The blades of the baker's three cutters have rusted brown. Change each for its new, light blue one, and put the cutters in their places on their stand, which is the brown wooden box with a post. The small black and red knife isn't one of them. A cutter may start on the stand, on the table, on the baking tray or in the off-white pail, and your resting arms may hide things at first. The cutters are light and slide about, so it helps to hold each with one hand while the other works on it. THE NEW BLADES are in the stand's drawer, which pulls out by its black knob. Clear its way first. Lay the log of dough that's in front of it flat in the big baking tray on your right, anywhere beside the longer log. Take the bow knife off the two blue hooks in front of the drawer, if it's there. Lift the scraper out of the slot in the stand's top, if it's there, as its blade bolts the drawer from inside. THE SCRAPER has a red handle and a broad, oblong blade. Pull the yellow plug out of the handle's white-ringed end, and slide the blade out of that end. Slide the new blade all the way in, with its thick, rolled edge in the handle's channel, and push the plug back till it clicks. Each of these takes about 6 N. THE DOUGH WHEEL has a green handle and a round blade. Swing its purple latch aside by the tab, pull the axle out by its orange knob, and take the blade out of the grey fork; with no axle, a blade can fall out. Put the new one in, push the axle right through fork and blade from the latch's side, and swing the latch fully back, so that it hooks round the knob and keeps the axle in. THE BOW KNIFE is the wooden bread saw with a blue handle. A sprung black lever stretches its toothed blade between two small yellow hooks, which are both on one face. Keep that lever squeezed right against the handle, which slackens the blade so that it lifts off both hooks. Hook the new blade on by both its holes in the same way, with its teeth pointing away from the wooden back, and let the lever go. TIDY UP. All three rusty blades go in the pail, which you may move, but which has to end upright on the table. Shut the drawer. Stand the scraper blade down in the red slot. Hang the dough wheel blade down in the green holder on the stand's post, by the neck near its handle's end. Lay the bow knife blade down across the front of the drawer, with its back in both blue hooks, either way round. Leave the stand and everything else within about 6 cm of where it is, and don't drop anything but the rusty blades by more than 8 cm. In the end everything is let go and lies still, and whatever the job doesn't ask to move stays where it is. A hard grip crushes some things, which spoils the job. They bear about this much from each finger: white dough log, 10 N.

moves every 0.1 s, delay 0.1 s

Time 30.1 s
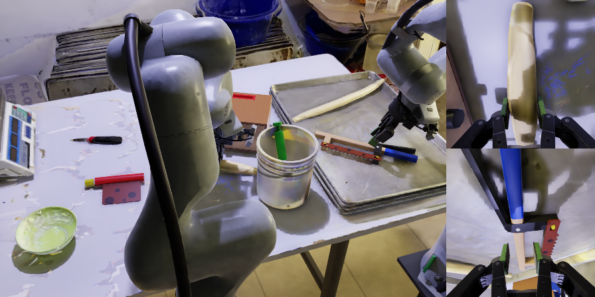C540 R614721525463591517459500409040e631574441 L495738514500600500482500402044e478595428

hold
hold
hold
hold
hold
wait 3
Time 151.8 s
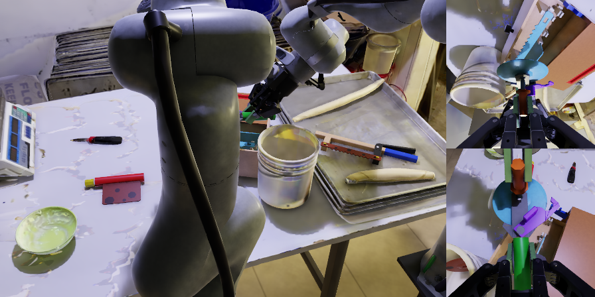C540 R515693517429567478466496594025e613581449 L500675511545588517467498594014e491572390

L495506499
L494506500
L494505500
L494504500
L495503500
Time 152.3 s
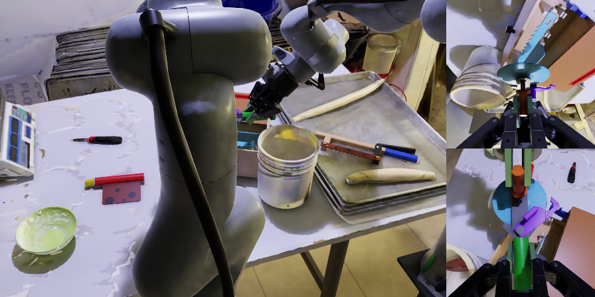C540 R516693517429567477466496594025e613581449 L500677511546587516467500594014e490573391

L495503499
L495502499
L496502499
L497502499
L497502499
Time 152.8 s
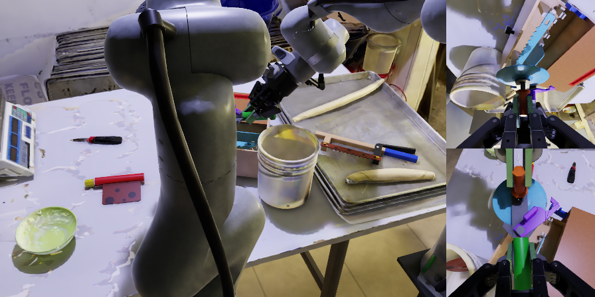C540 R515693517429567478466496594025e613581449 L499677511546587517467499594014e489573392

L497502499
L497501499
L497501499
L497500499
L498500499
L498500499
L498499500
L498499500
L498499500
L498499500
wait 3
L498500499
L498500499501500500490
L498500499501500499490
L498501498501500498490
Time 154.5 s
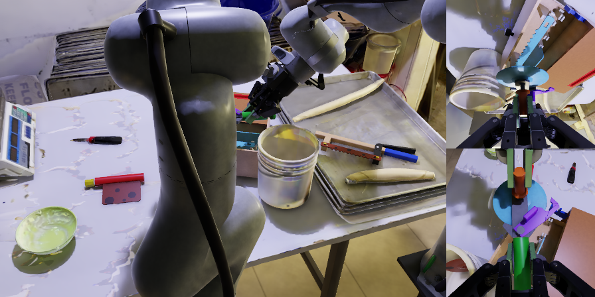C540 R515693517429567478466496594025e613581449 L498678511545588517467499594014e489573392

L499502498501500497490
L500502498501499497490
L501504498501499496490
L501506499501499496490
L501508499501499496490
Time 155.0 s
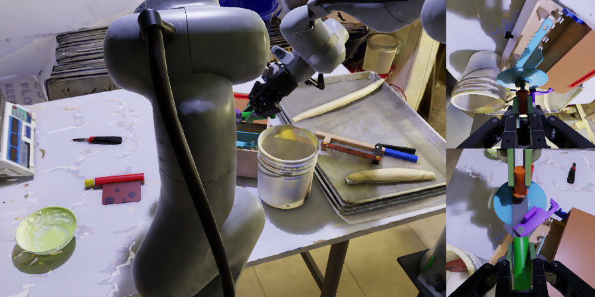C540 R515693517429567478466496594025e613581449 L497678510545588517468498595014e489573392

L502510499501499496490
L503509500500499496490
L505507500500499496490
L506505501500499495490
L507504501500499495490
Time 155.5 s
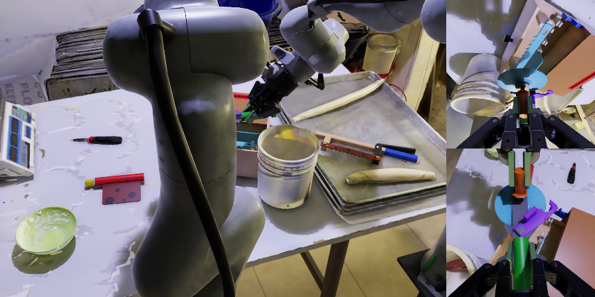C540 R515693517429567478466496594025e613581449 L495680510544588518468497595014e489573392

L507504501500499495490
L507504501500499495490
L507504501500499496490
L506503501500500497490
L505502500500500498540
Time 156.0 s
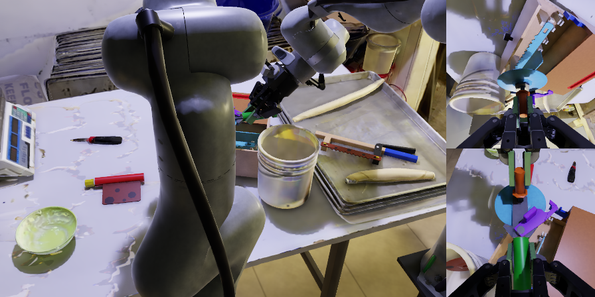C540 R516693517429567478466496594025e614581449 L496681510547586519467498594014e488573392

R498499500 L505500500500500499540
R497499499 L504499500500500499540
R497499499 L504498500500500500528
R497499499 L503498500500500500515
R497499499 L503498500
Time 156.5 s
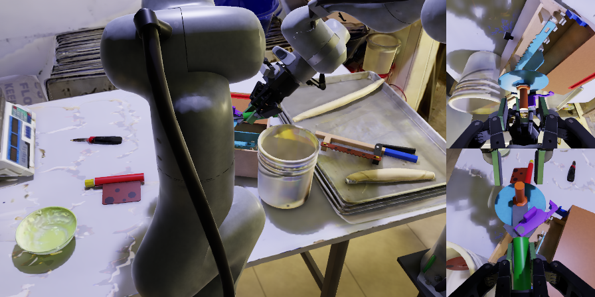C540 R516693517429567478467496594025e614581449 L496681510548586519467498594054e488573393

R497499499 L503498500
R497499499 L502498500
R497499499 L501498500
R497499499
R498499500
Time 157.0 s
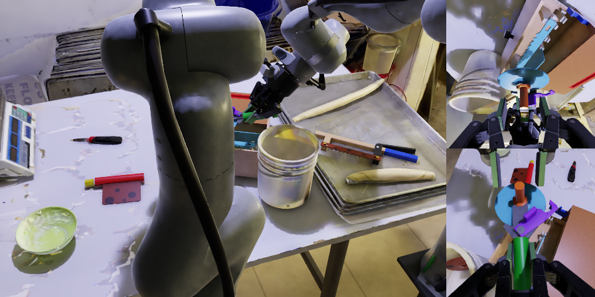C540 R516693517430567478466496594025e614581449 L497681510548586518467498594054e488573393

R498499500
hold
hold
hold
hold
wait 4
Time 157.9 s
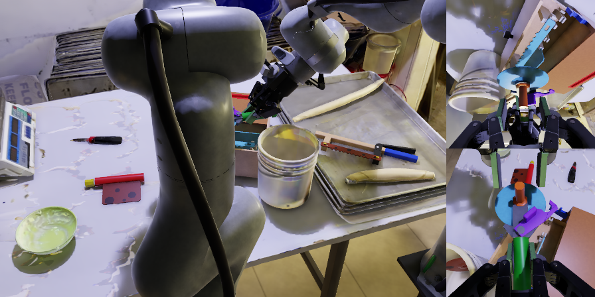C540 R515693517429567477466496594025e613581449 L497681510547586519467498594054e488573392

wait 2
L502502501498500503500
L504504503497500506500
L506505505497500510500
L506507506496501513500
L507508507496501514500
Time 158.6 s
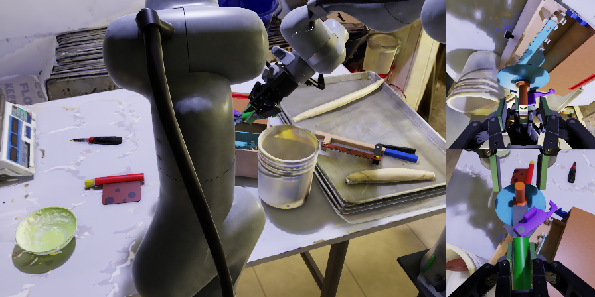C540 R515693517429567478466496594025e613581449 L499681511542589517465498594054e489573392

L506509507496502514500
L505509509496502514500
L505510510496502514500
L506511512496502513500
L507512513496502512500
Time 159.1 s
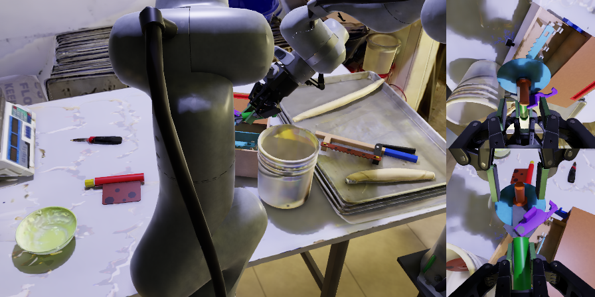C540 R515693517429567478466496594025e613581449 L501682511525596512465497594054e490573393

L507513514496502512500
L507514515496502512500
L507513514496502511500
L506513513496502510500
L503511510497502507500
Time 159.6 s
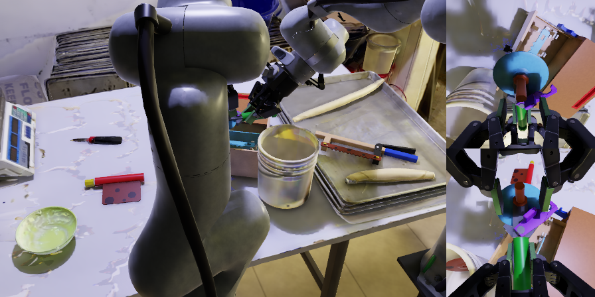C540 R515693517429567478466496594025e613581449 L504684514510599509465495594054e489574397

L500509508497502504500
L497508506498502502500
L495507505498502502500
L497507497498502502500
L499507490498502502500
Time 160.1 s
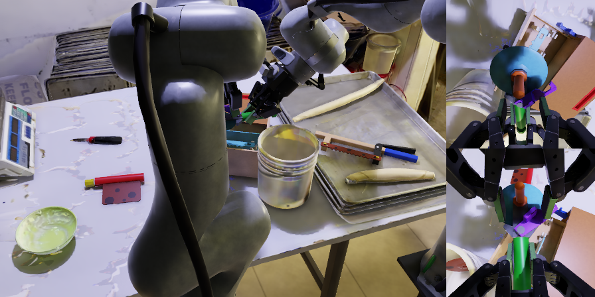C540 R515693517429567478466496594025e613581449 L505685515508599508465495594054e488575399

L502507483498502502500
L504507476
L505505472
L506502470
L507501473
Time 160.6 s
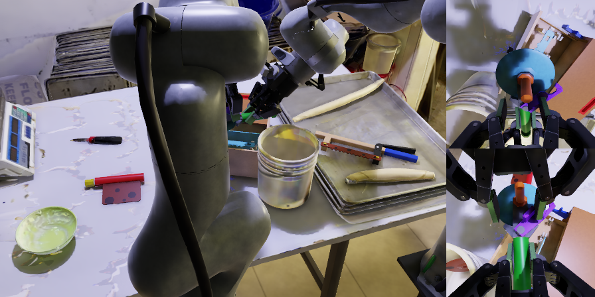C540 R515693517429567477466496594025e613581449 L505686511507600506466497594054e489575398

R500499502 L507502478
R500499502 L507502484
R500499502 L506502488501503500500
R500499502 L505503491501503499500
R500499502 L505503492501503499500
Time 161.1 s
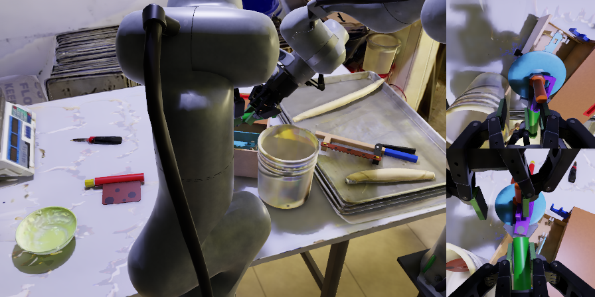C540 R516693517429567477466496594025e613581449 L506686507506600506465497594054e492573394

R500499502 L503502493
L502501495
L501501497
L501501497
R500499502 L499499502
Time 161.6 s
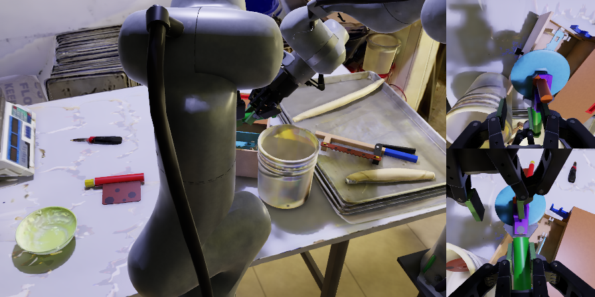C540 R515693517429567477466496594025e613581449 L507687506507600507467495594054e493573392

R500499502 L498497507
R500499502 L497490510
R500499502 L495483513
L495477513
R501502499 L495474513
R502503497 L494479511
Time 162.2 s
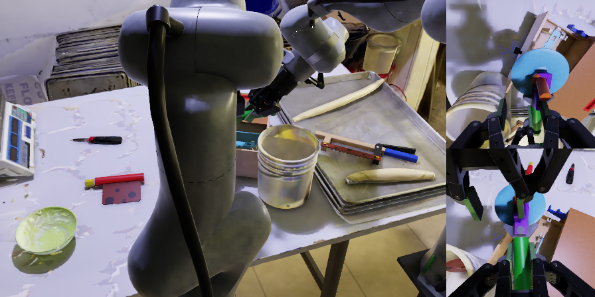C540 R515692518429567478466495594025e614581449 L507683507507600507467496594054e494573392

R501504496 L494485510
R501504495 L494491509
R500504495 L494494508
R500503495 L494495508
R500502496 L494495508
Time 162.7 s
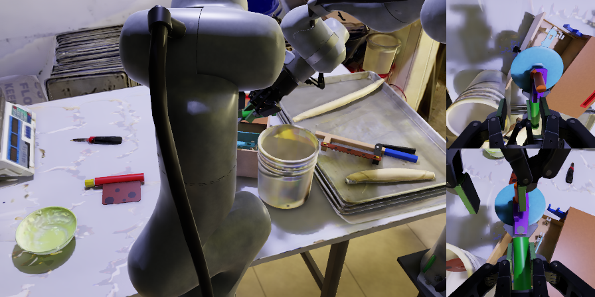C540 R515693518429567478467495594025e613581449 L507681508506600507468496595054e494573391

R500500496 L495495508
R500500496 L497497507
R500499497 L499500505
R501499498 L500503504
R501498499 L501505503
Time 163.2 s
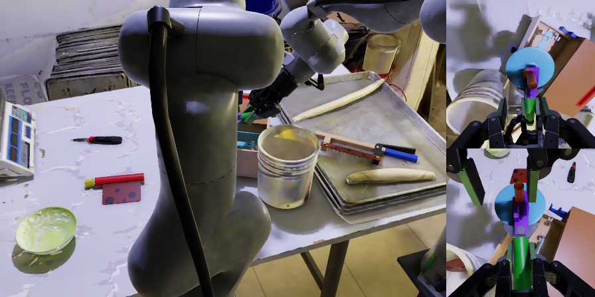C540 R515693517429567478466496594025e613581449 L505678509507600507467496594054e493573392

R501498500 L500504502
R501498500 L500503502
R501498500
R501498500
R501498500 L498499500
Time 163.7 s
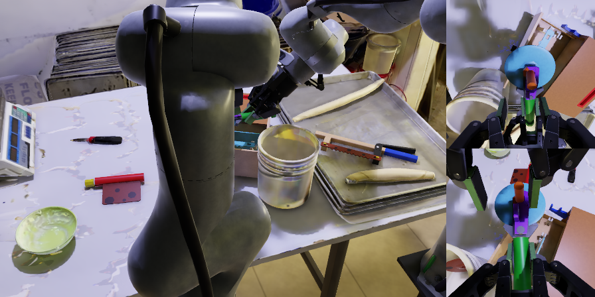C540 R515693517429567478466496594025e613581449 L506680510508599506467497594054e492573393

R501498500 L498499500
R501498500 L498499500
R501498500
R501498500
R501498500
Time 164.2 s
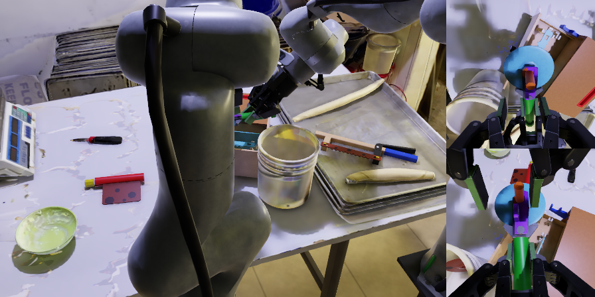C540 R515693517429567478466496594025e613581449 L505679510507600506468497595054e492573393

R501498500 L498487499
L498474498
L496462496
L495453493
L489459491498500500488
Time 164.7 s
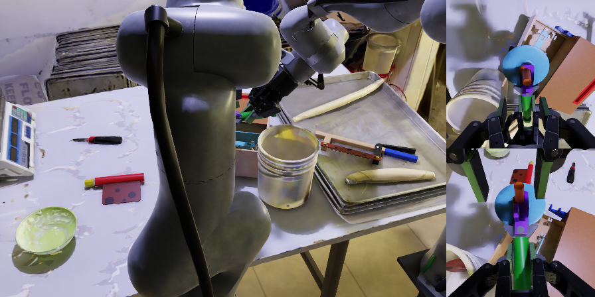C540 R515693517429567478466496594025e613581449 L504672511506600507467496594054e493573392

R501501498 L485468490496501499488
R501501498 L464493492490503497490
L445514495485504496500
L427533501482505496500
L419545510480506495500
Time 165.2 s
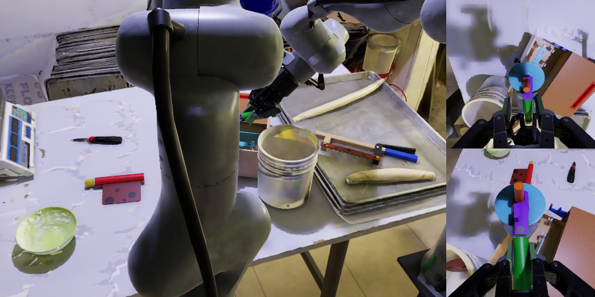C540 R515693517429567478466496594025e613581449 L492666507503600498469503595042e491573392

L419553515479507493500
L422555518479507492500
L424557517480506492500
L426557516481506493500
L429558512482506494500
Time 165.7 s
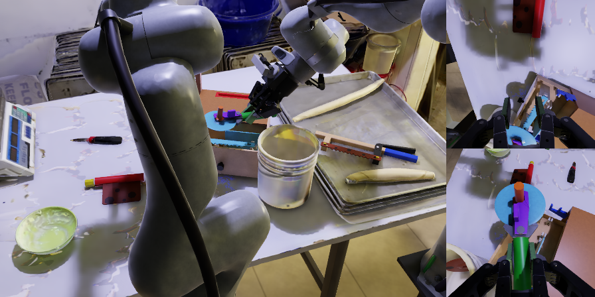C540 R515693517429567478466496594025e614581449 L459685508505596472476528593042e472585413

L432559509482506494500
L436563504483505494500
L439566501484505494500
L448564498486505494500
L455560497487504495500
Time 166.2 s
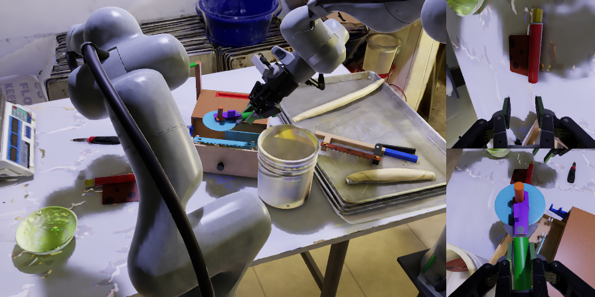C540 R515693517429567478466496594025e614581449 L429711507507586449484551584042e457611433

L468546498490503495500
L478534499493503496500
L489517502497502497500
L495505503499502497500
L499497502499502497500
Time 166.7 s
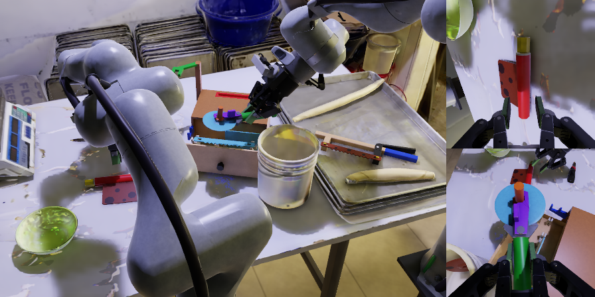C540 R515693517429567478466496594025e614581449 L420726505508581442486559580042e454630441

L500494501499502498500
L500496500
hold
L500501498
L500502499
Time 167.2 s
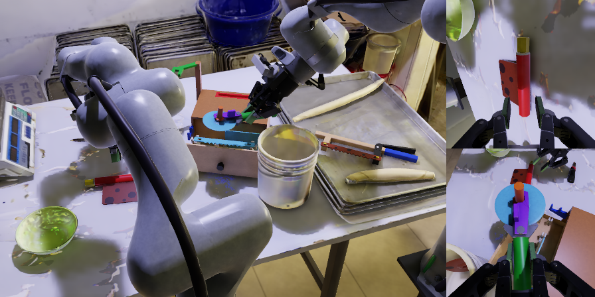C540 R515693517429567478466496594025e614581449 L420724506507580441488559579042e454631441

L500502499
hold
hold
hold
hold
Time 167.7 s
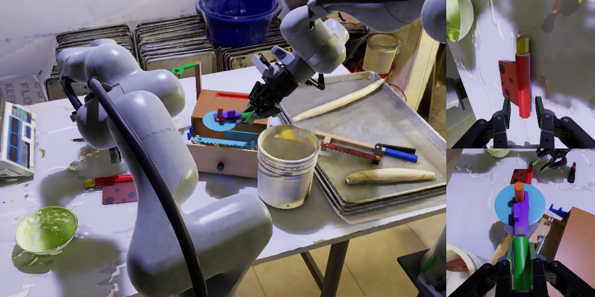C540 R515693517429567478466496594025e613581449 L420725505508580441489560579042e454632441

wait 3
L501507493
L501514487
L501520482
L501524479
L502520479
L502515480
L503507484
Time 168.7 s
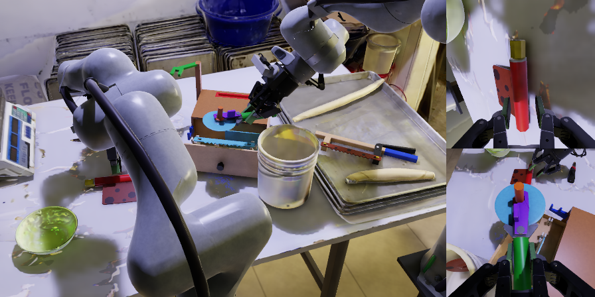C540 R515693517429567478466496594025e613581449 L420734501509580440490561579042e452631440

L503502488
L503499490
L502499491
L502501491
L502503491
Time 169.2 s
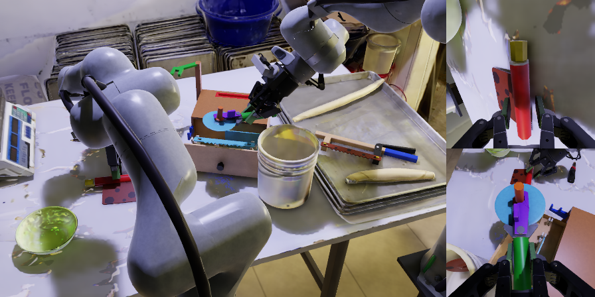C540 R515693517429567478466496594025e613581449 L420735499508579440491561579042e452629439

L502502492
L502502492
L502502492
L502502493
L502502493
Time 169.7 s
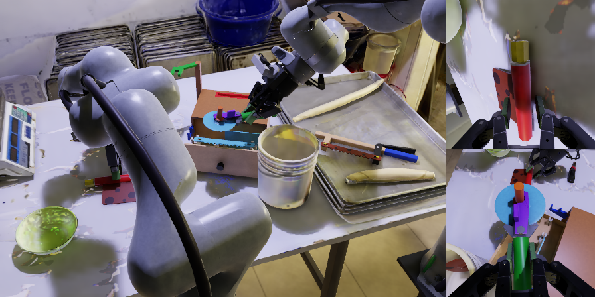C540 R515693517429567478466496594025e613581449 L420735498508580440491561579042e452628439

L502502493
L502502493
L503502493
L504502493499499500460
L505502496499499499460
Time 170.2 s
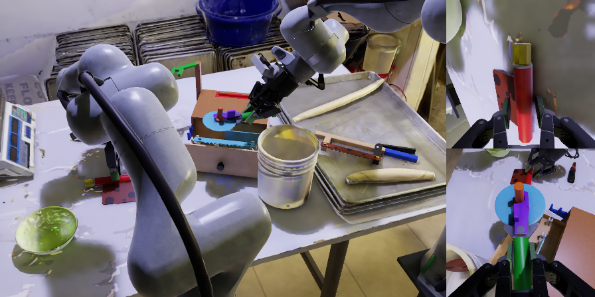C540 R515693517429567478466496594025e613581449 L419735497508581441488559580040e451626438

L504502498499500499461
L503501500500500499474
L502501501500500499474
L502501501500500499474
L502501502
L502501501
L502501501
L502501501
L502501501
L502501501
L502501501
L502501501
L502501501
L502501501
L502501501
L502501501
L502501501
hold
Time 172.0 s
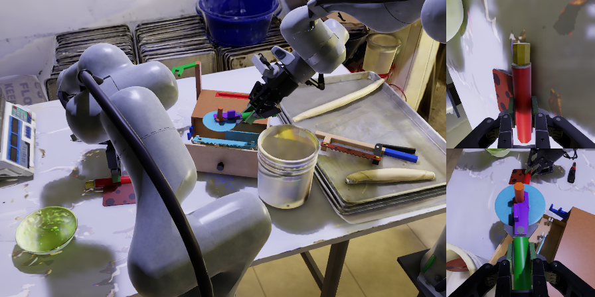C540 R515693517429567478466496594025e613581449 L420735496508580441489560579027e451625437

hold
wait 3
R491499490 L499492501
R482498480 L499483501
R457492472 L499477501
R436486468 L497471501
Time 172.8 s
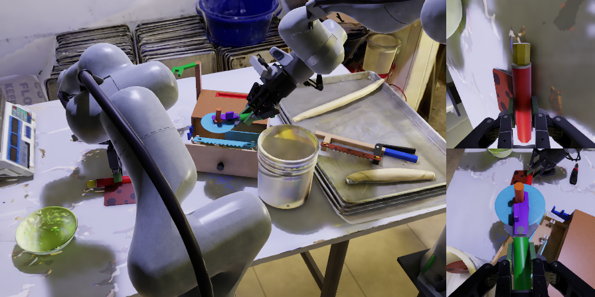C540 R513693514430567476464496593025e612581448 L421735497509580441489560579027e452625437

R424480479513498497490 L495473500
R418477494526494495490 L494476499
R426480509537489492490 L494481498
R434485518541487491490 L495484497
R445493524539486490490 L495485497
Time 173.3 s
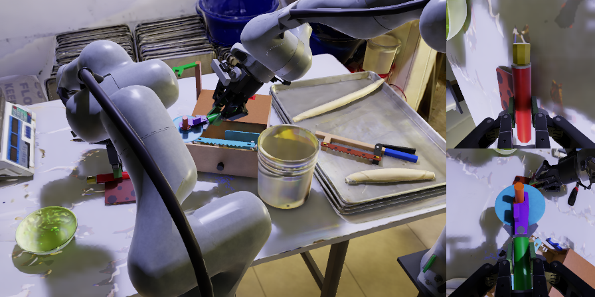C540 R490685507437577490453473584025e606582443 L422732497510580441490559580026e452624437

R453500529536486489490 L495486497
R460503532534486487490 L496490498
R462503534534486486490 L496494497
R461503535535485484490 L498499497
R459502535537483483490 L499503497
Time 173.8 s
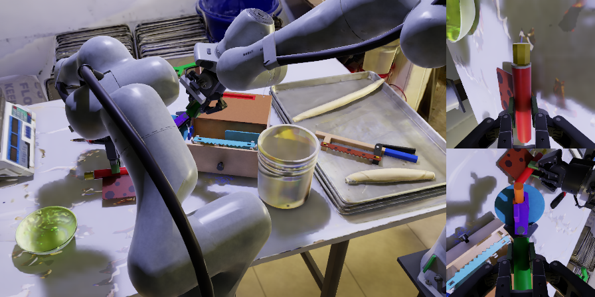C540 R477683514454587520427450546025e594587439 L420727497509581441489559580026e452622437

R458505540539481478490 L500504497
R457507544541479474490 L500503499
R461514551541479470490
R464519557540479467490 L499501502
R471524559535482469490 L499500502
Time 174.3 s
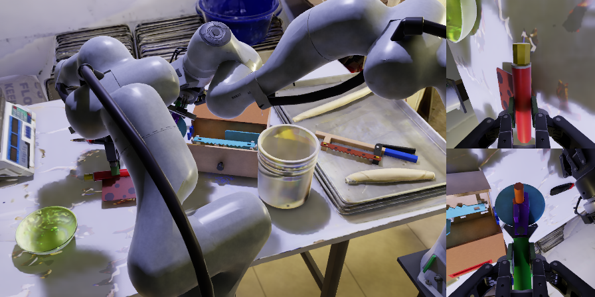C540 R468685528473581552405469500025e580598436 L421728496509580440489560579026e452622437

R477527558530484472490 L499500502
R483524550523488479490 L498500502
R487520540517492484490
R490512527511495490490
R494507518507497493490
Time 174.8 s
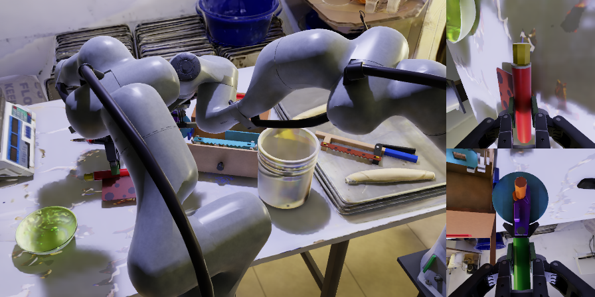C540 R463693542483571569402495481025e569613437 L420728497509580441489560579026e452622437

R498505514504499496490
R500504512503499497490
R498513522503499497490
R496523532503499497490
R495530538503500498490
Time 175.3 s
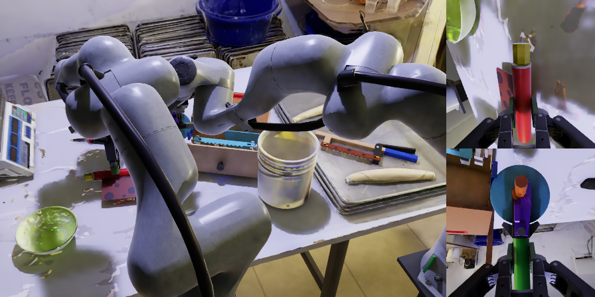C540 R462694545484569571402498480025e567618438 L420728497509580441489560579026e452622437

R494536540502500498490
R496532531
R498525520
R502525513
R504524511
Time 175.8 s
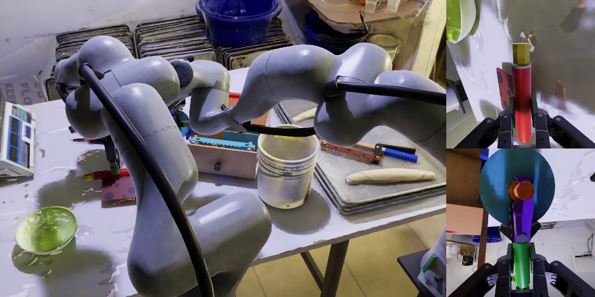C540 R459697552484567573402499479026e565625443 L420728497509580441489560579026e452622437

R505523511
R505523511
R505523511
R505523511
R505523511
R505523511
R505523511
R505523511
R505523511
R500500500500500500490
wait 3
R498497499
R496494498
R495492497
R494491496
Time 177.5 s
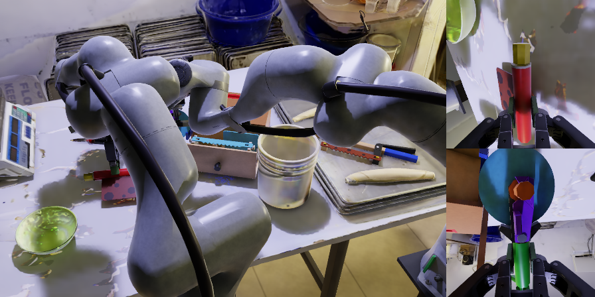C540 R459696552484566573402500479026e565625443 L420728497508580441489560579026e452622437

R493486492
R492482487
R491475480
R491469473
R492469472
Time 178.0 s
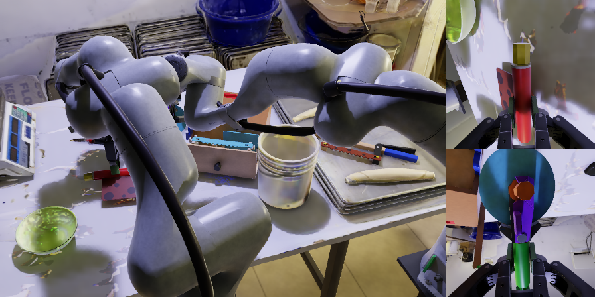C540 R457690550484565574402500479026e565624442 L420728497508580441489560580026e452622437

R494471472
R498483480
R501493486
R503501491
R504505492
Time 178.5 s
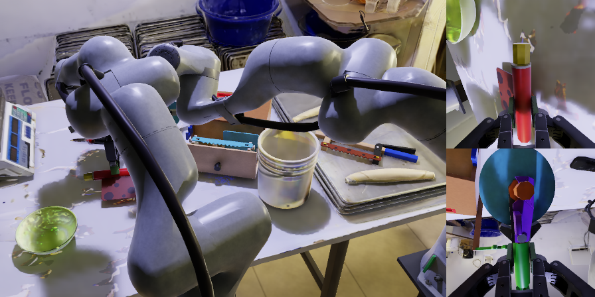C540 R454681545484565574402500480026e566620439 L420728497508580441489560580026e452622437

R504505492
R503505492
R503503492
R502501494
R502499496
